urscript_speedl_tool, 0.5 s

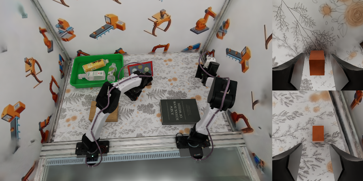R 466 888 692, 16 50 85, 98 -1 -18, 54. L -41 928 524, -42 89 20, 45 0 89, 53. Camera 950, -2 85 52, 100 2 0

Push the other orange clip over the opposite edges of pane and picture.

speedl(in_tool([0.000, 0.000, 0.000, 0.00, 0.00, 0.00]), a=5) # right
rq_move(111) # right
speedl(in_tool([0.000, 0.000, 0.000, 0.00, 0.00, 0.00]), a=5) # left
rq_move(112) # left
